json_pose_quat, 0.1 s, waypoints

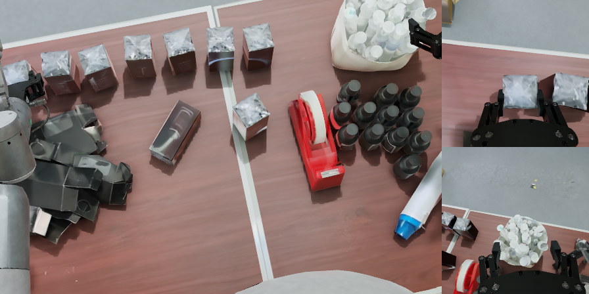R 468 -335 305, 79 20 -57, 26 -97 1, 69. L 554 307 106, 63 8 -77, 12 -99 -1, 42. Camera 138 40 1253, 21 -4 -98, -18 -98 0
{"right": {"position": [0.468, -0.335, 0.305], "rotation": [0.055, -0.879, -0.117, -0.459], "gripper": 0.069}, "left": {"position": [0.554, 0.307, 0.106], "rotation": [0.022, -0.940, -0.054, -0.336], "gripper": 0.042}}

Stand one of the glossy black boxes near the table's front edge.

{"right": {"position": [0.467, -0.329, 0.303], "rotation": [0.060, -0.877, -0.136, -0.457]}, "left": {"position": [0.553, 0.308, 0.139], "rotation": [0.018, -0.939, -0.050, -0.339], "gripper": 0.000}}
